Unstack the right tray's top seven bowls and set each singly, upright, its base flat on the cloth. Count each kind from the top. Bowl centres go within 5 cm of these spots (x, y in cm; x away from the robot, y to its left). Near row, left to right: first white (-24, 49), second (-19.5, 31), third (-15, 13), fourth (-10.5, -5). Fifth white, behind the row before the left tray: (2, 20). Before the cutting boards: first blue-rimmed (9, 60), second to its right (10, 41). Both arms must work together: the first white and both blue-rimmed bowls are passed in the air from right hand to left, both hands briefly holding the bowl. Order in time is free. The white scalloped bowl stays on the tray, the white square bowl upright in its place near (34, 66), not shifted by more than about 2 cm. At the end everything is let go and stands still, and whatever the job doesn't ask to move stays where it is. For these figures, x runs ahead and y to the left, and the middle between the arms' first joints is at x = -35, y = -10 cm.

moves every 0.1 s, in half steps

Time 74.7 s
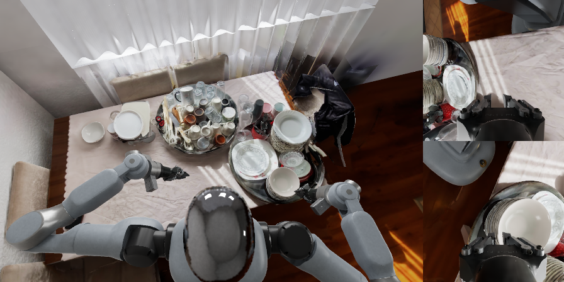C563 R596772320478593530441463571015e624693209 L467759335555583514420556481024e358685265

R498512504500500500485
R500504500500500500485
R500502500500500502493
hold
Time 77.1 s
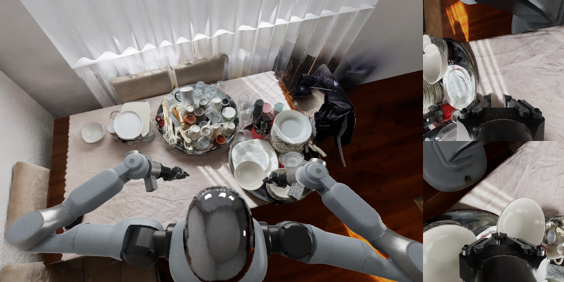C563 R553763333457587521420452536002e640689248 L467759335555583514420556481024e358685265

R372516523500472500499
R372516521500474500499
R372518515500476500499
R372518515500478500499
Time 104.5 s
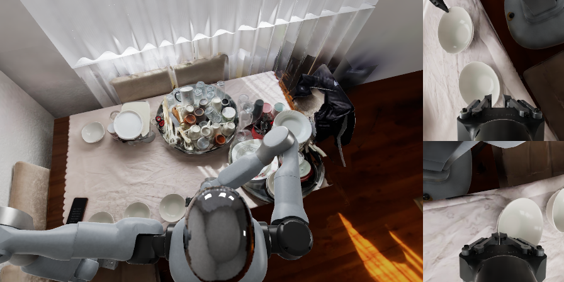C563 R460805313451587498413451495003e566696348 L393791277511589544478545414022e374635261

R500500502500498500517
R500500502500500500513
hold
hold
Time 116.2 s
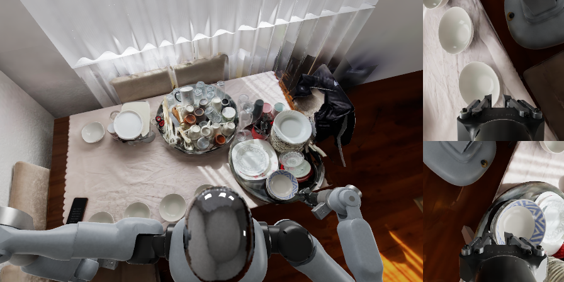C563 R598776317477593530441462571023e617707205 L393791277511589544478545414022e374635261

R502502496
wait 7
R499514506500500500493
R501528514500500500493
R497532514500500502493
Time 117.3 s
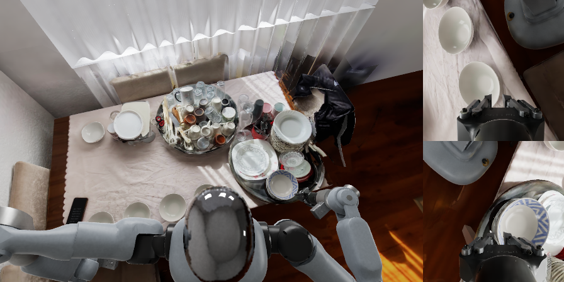C563 R598779318477593530441463571018e619707206 L393791277511589544478545414022e374635261

R495528512e517482513
R493522507e519476514
R494522501
R496514500498500500485
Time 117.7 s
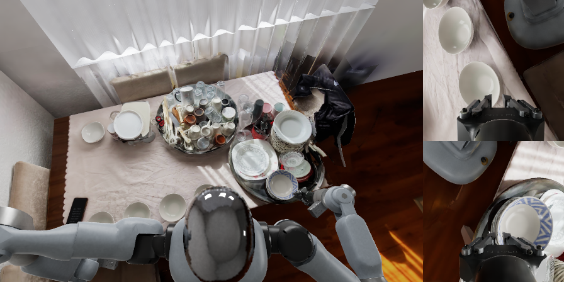C563 R597783319477593530441462571012e621705208 L393791277511589544478545414022e374635261

R496506500500500500485
R498502500500500500493
hold
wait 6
R498488500507500507498 L505494516500506500500
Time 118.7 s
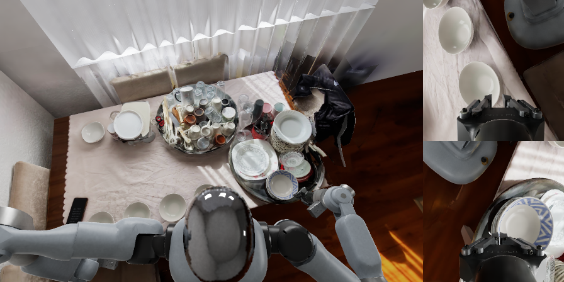C563 R597783320476592531441461571003e621704207 L393791278511589544477545414022e374634261

R498476500515500513498 L509488533500510500500
R500444502515502511498 L519478564502520500500
R500418504511502507499e486464475 L529472585502530500500
R483424513508494503499e512454499 L541464604502536500500
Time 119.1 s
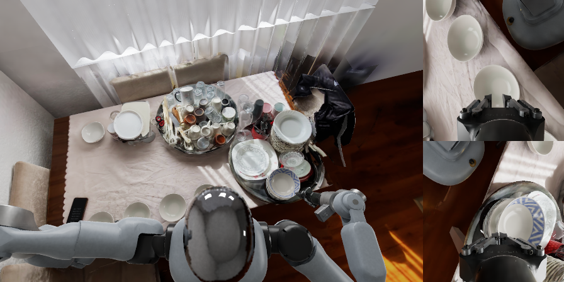C563 R596773320470588538444452567002e617703202 L398787291518589541463545419022e379629262

R467448513502486500499 L551460609502538500500
R426472524500474498499 L565456608502540500500
R397486533502466498499 L572458602502540500500e523478512
R368494537502458500499 L585458591502540500500e515486513
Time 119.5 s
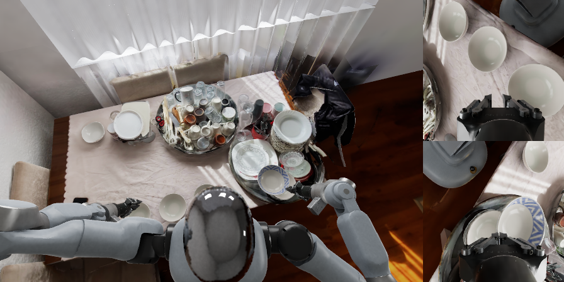C563 R581768325464588532432452556002e626698215 L411779311529589534442545432022e384624263

R362498541502456502499 L592460580502540500500
R356498538502456502499 L605458569502538500500
R359500534500460500499 L609460561502536500500
R359500528500464500499 L619462546500536498500
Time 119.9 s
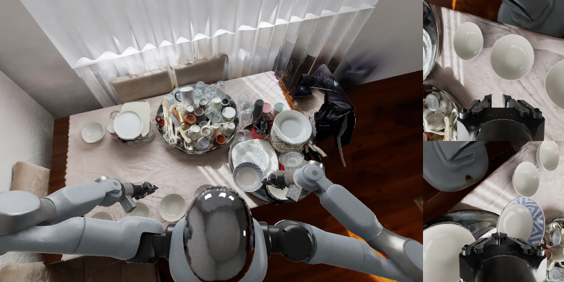C563 R553768333457588521420452536002e640690249 L432771324537589526426545450022e383624266

R357500524500468500499 L621464540502534498500
R360500522500472500499 L621464536502534498500
R360502520500474500499 L622464534500534498500
R370502519500476500499 L608468533500530500500
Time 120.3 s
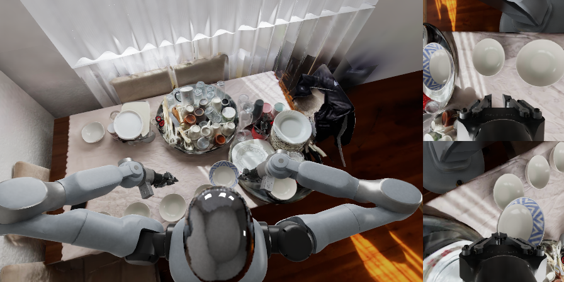C563 R524769338454588512415452521002e637679290 L456764331543589516417546469022e381628276

R380500520502480500499 L593472534502526500500e502520570
R412498517502486500499 L566480524502518500500e506514553
R439498509502490502499 L544486520502510498500
R469498505 L517494509
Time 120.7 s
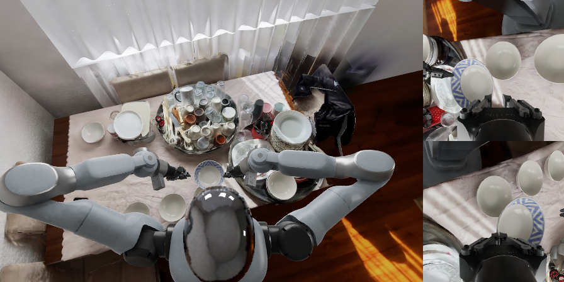C563 R509769341453588509413452513002e626676311 L468760335545589512414546479022e382630286

R488496503 L503498506
R494494503
R494494503
R494494501
R496494502
R496494502
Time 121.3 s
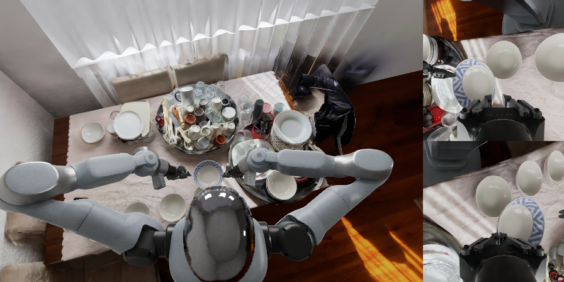C563 R508769341453588509413452513002e626676312 L469760335545589512414546479022e382631287

R496496502
R494496501
R494494501
R496494502
R496494502
R496496502
R496496502 L510514499
R496494502 L518526498
R494494501 L522532496500502500495
R496496502 L522532496500502500495
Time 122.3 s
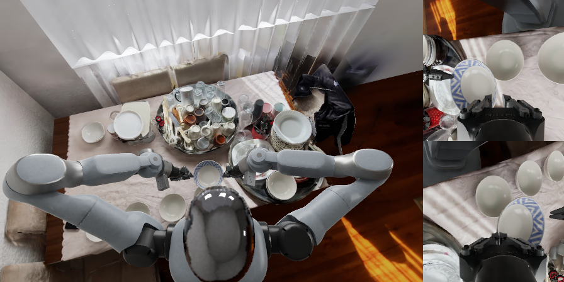C563 R508769341453588509413452513002e626676312 L472765335545589512414546479020e384632294

R496496502 L516526497
R496496502 L512522501
R496496502 L510518505
R496494502 L510518503
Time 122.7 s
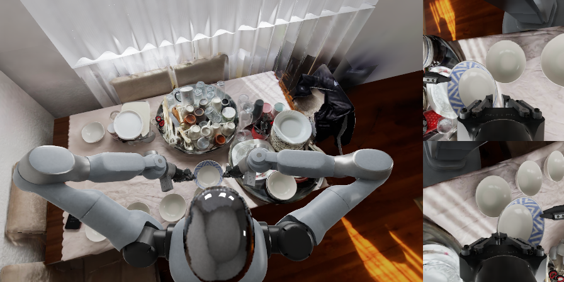C563 R508769341453588509413452513002e626676312 L475770335545589512414546479018e386634300

R496496502 L506510502500500500482
R496498500 L502502500500500500482
R498498500 L500498502500500500491
hold
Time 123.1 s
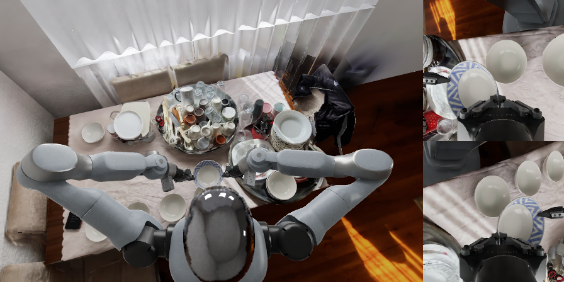C563 R508769341452587509413451512002e626676312 L475771335545589511414546479003e386635302

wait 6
R500498500500500500517
R500498500500500500517
R500500500498500500513
hold
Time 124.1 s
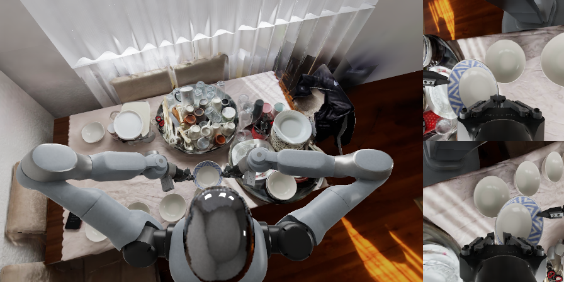C563 R508769341452587509414451513017e626676312 L475771335544589511414545479002e387635301

hold
hold
hold
R510484497
R520466496
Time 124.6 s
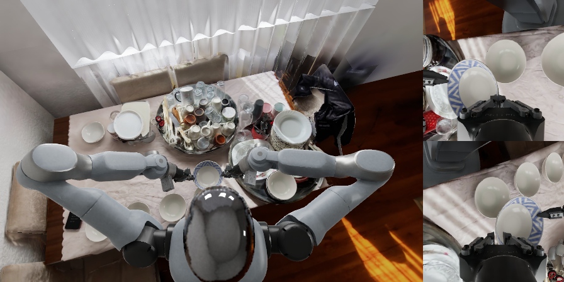C563 R509767341452588508413452513017e627676310 L475771335544589511414546479002e386635301

R538462497502504500507
R553470494502506498507
R581492487500512498505 L474504502500494500499
R604510483500518498500 L445508505500486500499
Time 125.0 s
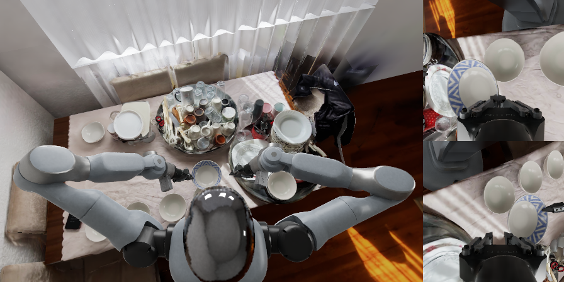C563 R523763339454588512414452517023e635677293 L471771336544589513414546477002e384635298

R622524476498522496500 L421512505500480500499
R629524473496524496500 L413512505500478500499
R633524471496530496500 L393516507500472500499
R633522471498534496500 L377518512500468500499e460512408
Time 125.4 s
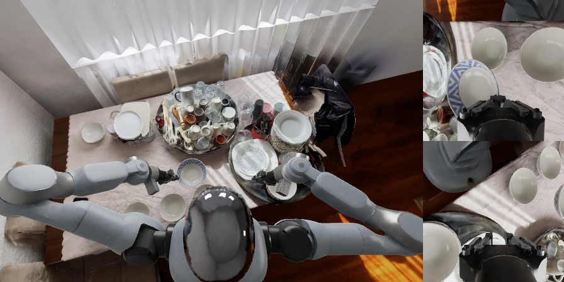C563 R550768334460590518417456534023e641688258 L452774337541589521420546462002e377637284

R629524465496538496500 L364520515498464500499e473504417
R630526463496544496500 L362518514500464500499
R630526457496548496500 L358518516500464502499
R628526453496550496500 L358520514500464502499
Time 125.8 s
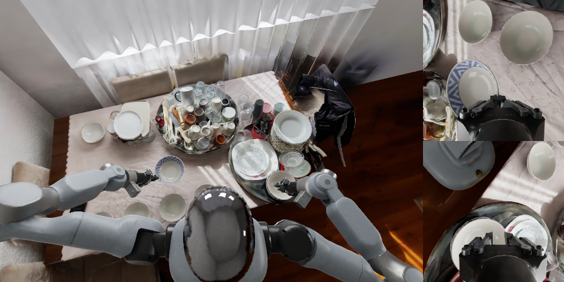C563 R577773326470592527430460559023e632697224 L425778340536589530432546443002e374636272

R620528458496542496500 L356520514500464502499
R612530461496532498500e437518412 L356518512500466502499
R581524471498518498500e458510446 L354518514500466502499
R556518481500506498500 L354518516500464502499
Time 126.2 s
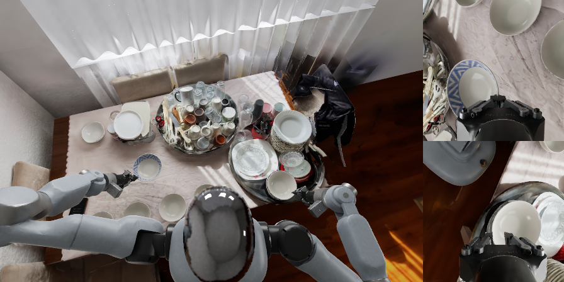C563 R596778319477593530440462571023e622701207 L398781343527589537448546428002e374635270

R525510492 L354518516500464502499
R512506497 L356518514500466502499
L354518514500466502499e481530490
Re508480503 L354518512500466502499e479534492
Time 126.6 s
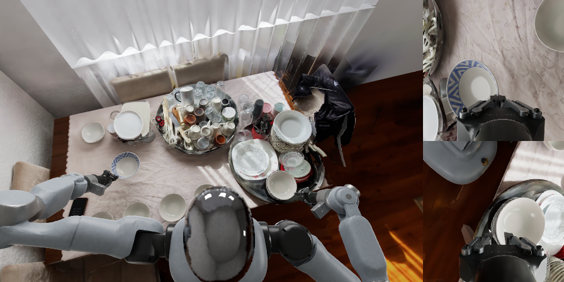C563 R598778318477592531441462571023e621700206 L371785346518589542467546417002e371640269

Re508476505 L354516514500464502499
L352516514500464504499
L357518510500466504499
L361518510500468502499
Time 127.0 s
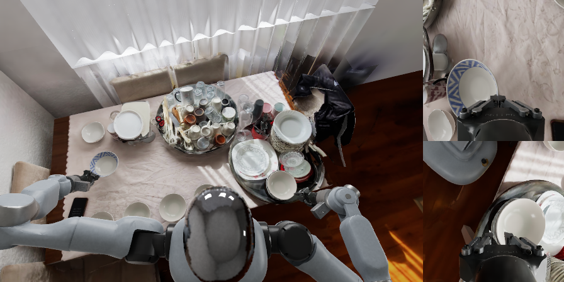C563 R598779318477593530440462571023e621697206 L344790349506589545488545412002e366649269

L377526510500472502499
Re508480505 L393532511502476504499
Re508476505 L435544507500486502499
L466552503500494502499
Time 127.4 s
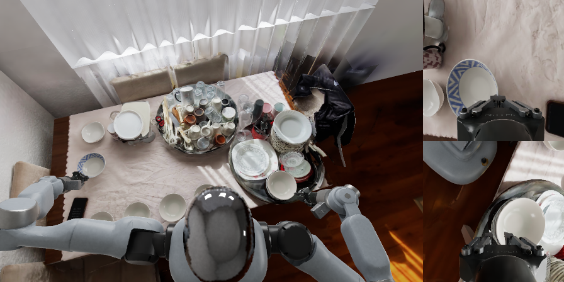C563 R598779318477593530440462571023e622695207 L327798350500589545500545411002e362660269

L484546503
L490536501
L492524501
L494518501
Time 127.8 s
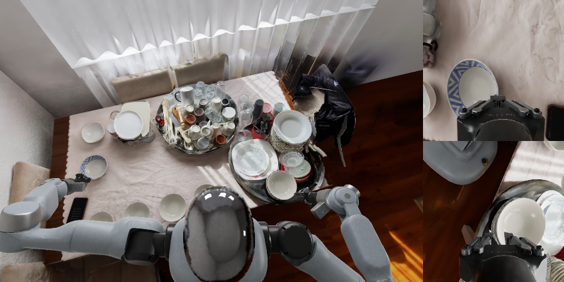C563 R598779318477593530440462571023e622694207 L327806350499589545500545411002e360668268

Re504488504 L494508499
Re504488504 L494500501
L494500499
L494500499
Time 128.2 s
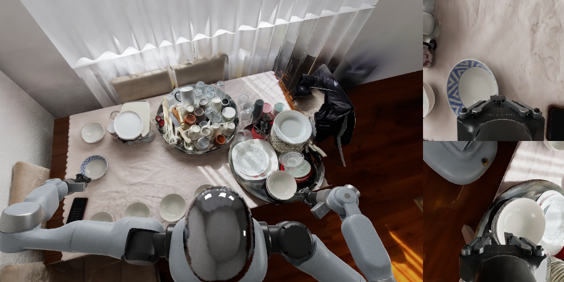C563 R598779318477593530440462571023e623693207 L326806351499589545500545411002e359669268

L494500499
L494498499
L496498500
L496500498
L496500498
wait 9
R496514502500500500492 L500498500500500500517
R492528503500500500492 L500498500500500500517
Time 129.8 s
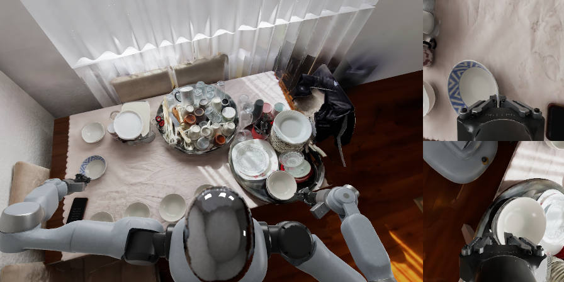C563 R598780318478593531440462571020e623693208 L326806351499589545500545411009e360668268

R488530503498500502493 L501484494500500500515
R490526505 L503472486500500498505
R493522507 L508452479500500498505
R494520505 L511440471
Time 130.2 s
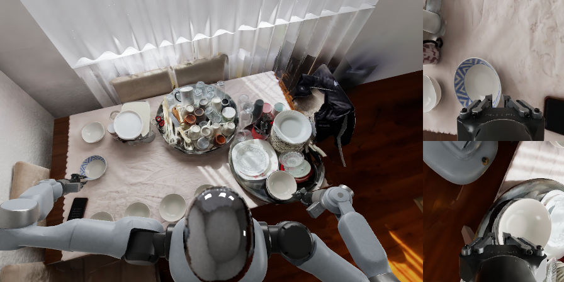C563 R597785319477593530440463571016e625693211 L324797348498589546501546411021e362660269

R496510504500500502485 L512450475
R498504500500500502485 L512468479
R500500500500500500493 L515490487
L508500495
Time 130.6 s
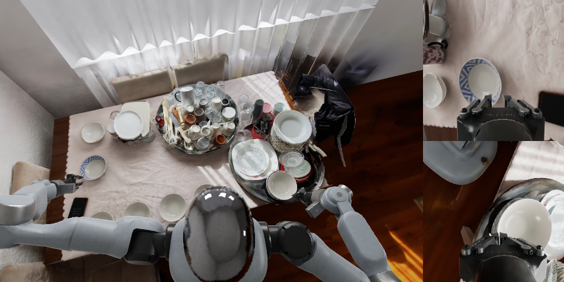C563 R597786320477593530441462571003e626693212 L324791345498589546500546411022e365652270

L510506499
L510506499
L510506499
L510506499
L510506499
L506504499
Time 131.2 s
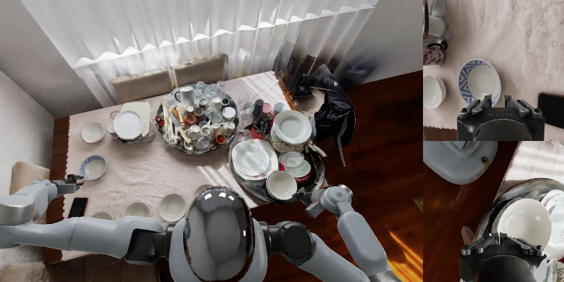C563 R597786320477593530440462571003e626694211 L325791345498589546500546411022e365652270

hold
hold
hold
R498490500507500507498
R498478502513500511498
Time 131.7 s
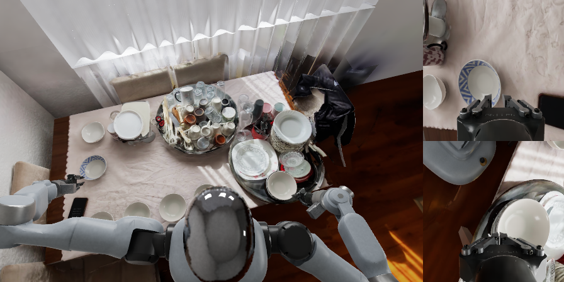C563 R596785319474591532441459570002e624694209 L326791345499589546501546411022e365652270

R502448502513502511499
R502420504513502509499
R487426511510496503499e487480483
R475446514504492500499e509478509
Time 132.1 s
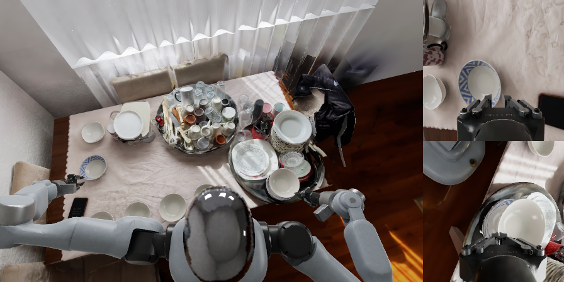C563 R595773320470588537443452567002e620693204 L326791345499589546501546411022e365652270

R438472523502480500499
R413488531502470500499
R383500536500462502499
R370506541502460502499
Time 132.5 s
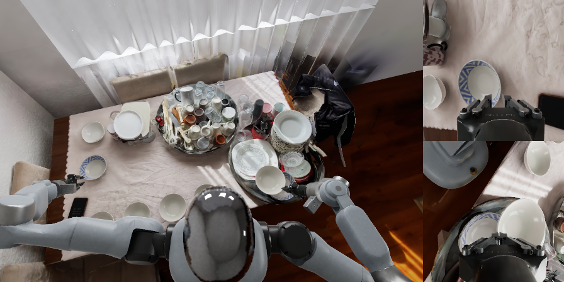C563 R577772326463588530430452554002e630691220 L326791345499589546501546411022e365652270

R362508539502460502499
R363508535502464502499
R363510531502468502499
R363510527500472500499
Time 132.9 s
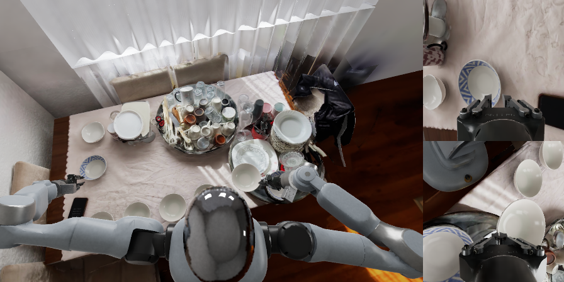C563 R550775334457588522420452537002e641688254 L326791345499589546501546411022e365652270

R364510523500478500499
R362512522500482502499
R362514516500486502499
R362514518500488502499
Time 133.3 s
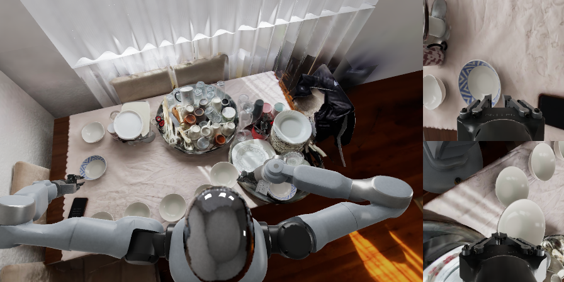C563 R523778339456588517417452529002e635684295 L326791345499589546501546411022e365652270

R360512518500488502499e404486681
R362512522502490502499e390486663
R365512525502490500499
R363510525502490502499
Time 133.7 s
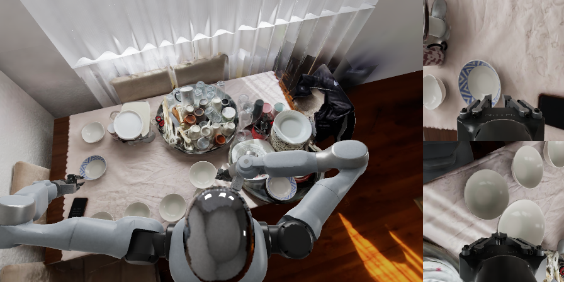C563 R497781343455588514415453523002e613683326 L326791345499589546501546411022e365652270

R361510524502490502499
R361510524502490502499e364498587
R359510524502490502499e359492572
R363510531502492502499
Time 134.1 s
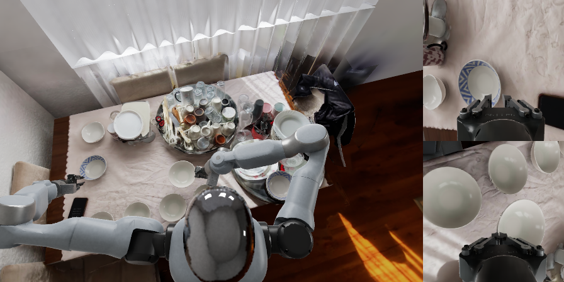C563 R470785347454588511414453517002e587685343 L326791345499589546501546411022e365652270

R367514529502494502499
R371518525500494504499
R398530517500494504499e400518518
R422540518e419518509
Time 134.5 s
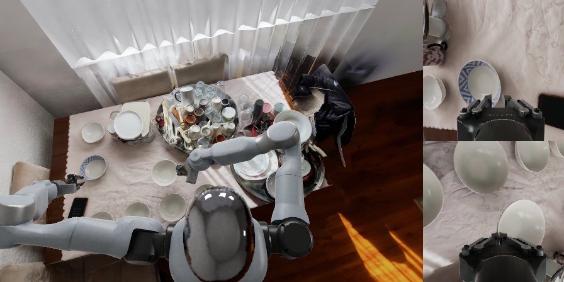C563 R448790351453588509413452513002e566690349 L326791345499589546501546411022e365652270

R461558511
R480568502
R494558498
R492538497
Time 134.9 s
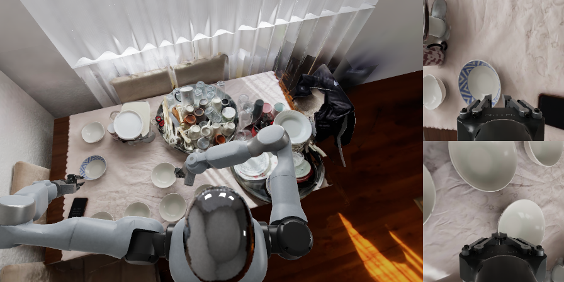C563 R445802352453588509413452513002e559695349 L326791345499589546501546411022e365652270

R490522499e484502501
R490516499e484496501
R492506501
R494498501
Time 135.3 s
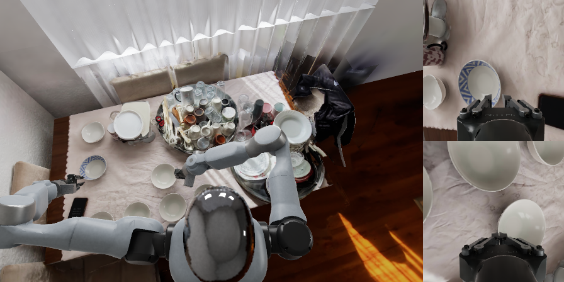C563 R444806352452588509413452513002e557696349 L326791345499589546501546411022e365652270

R496498502
R496498500
R496498500
R496498500
R496498500
R496498500
R496498500
R496498500
R496498500
R498498500500498500517
R498498500500498500517
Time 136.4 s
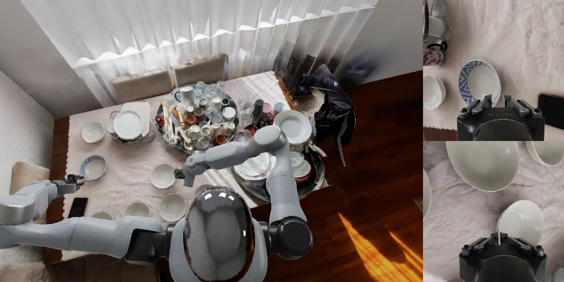C563 R444805352452587509414451513009e557696349 L326791345499589546501546411022e365652270

R500500500500500500513
R502500500
hold
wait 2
R510484499
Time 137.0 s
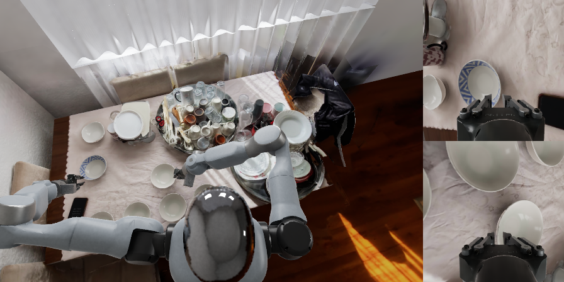C563 R444805351452587509414451513017e558695349 L326791345499589546501546411022e365652270

R520466498
R541448495500500498506
R557440491500502498506
R583450487500504500505
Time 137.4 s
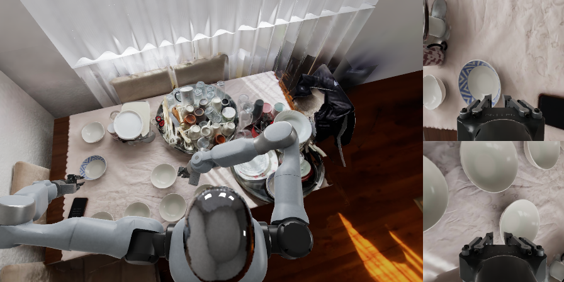C563 R453795350452587509414452514022e567688348 L326791345499589546501546411022e365652270

R606466481500506500500
R624478476498508498500
R631480473498506498500
R633480475500508498500e613452449
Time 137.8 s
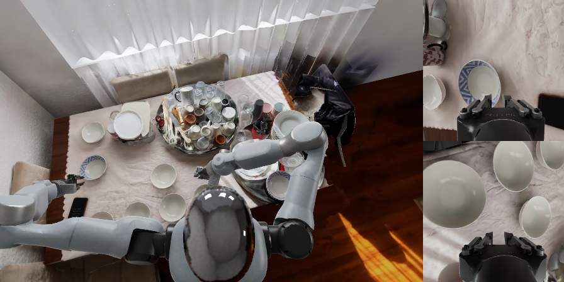C563 R478790347453588512414452519023e590680341 L326791345499589546501546411022e365652270

R635480473498508496500e614454439
R633480471498508496500
R633480475500508498500
R633480471498508498500
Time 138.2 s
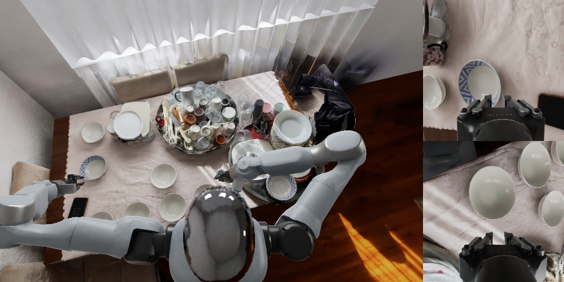C563 R505786342456589514414454523023e613673325 L326791345499589546501546411022e365652270

R633478473498510498500
R633480475498510498500
R632480477498510498500
R630480477500514498500
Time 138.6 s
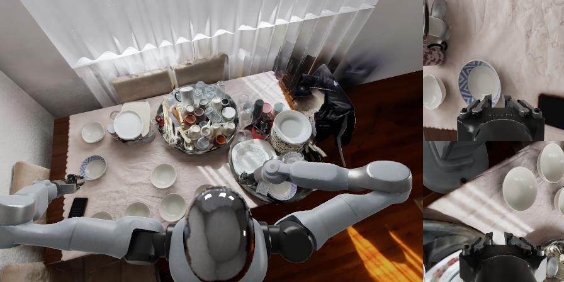C563 R532782337459590516415456529023e634674293 L326791345499589546501546411022e365652270

R628480477500516500500
R625482470498522500500
R623484474498528500500
R617486470500534500500
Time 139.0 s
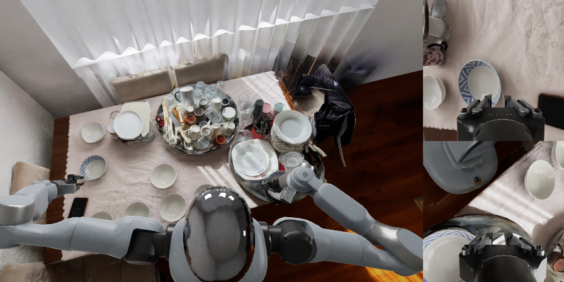C563 R559779330464591520419459542023e639697246 L326791345499589546501546411022e365652270

R623490472502540498500
R624496462498546498500
R626500454496550496500
R616508458496540496500
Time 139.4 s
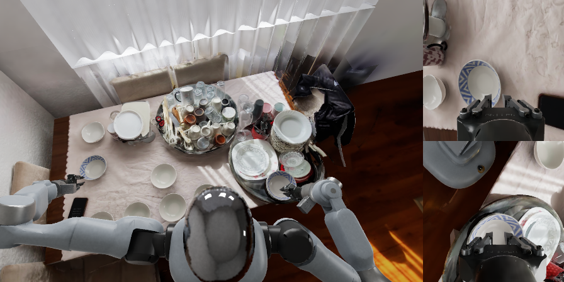C563 R584778322474592529435461565023e623711214 L326791345499589546501546411022e365652270

R604514461496528498500e452476428
R577516472498514498500e477464458
R554518478498506498500
R525512488
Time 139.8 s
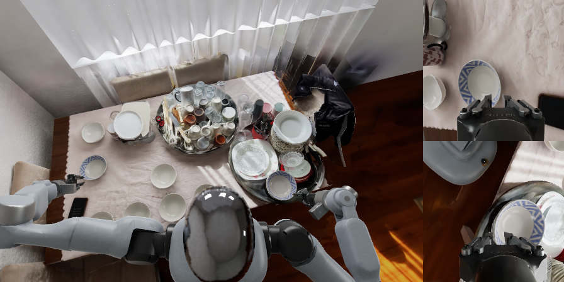C563 R598781317477592530441462571023e618708205 L326791345499589546501546411022e365652270

R513506493
R502502496
Re504492500
Re504492502
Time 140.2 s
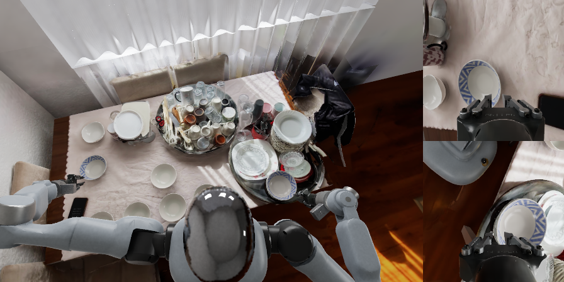C563 R598781317477592531441462571023e617708205 L326791345499589546501546411022e365652270

R504502498
hold
hold
R499514506498500500493
R497528512498500500493
